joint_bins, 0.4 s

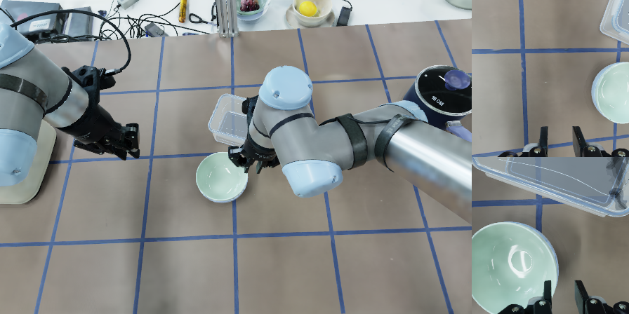R joints 107 -77 113 -130 -81 17, 454 -53 114, 0 17 -98, 0 -98 -17, 26. L joints -88 -87 -112 -70 79 3, 454 210 223, 0 -19 -98, 1 -98 19, 26. Camera 165 -38 793, 43 3 -90, -3 -100 -5

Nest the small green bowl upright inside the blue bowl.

120 113 120 152 129 120 75 128 128 128 128 128 128 77
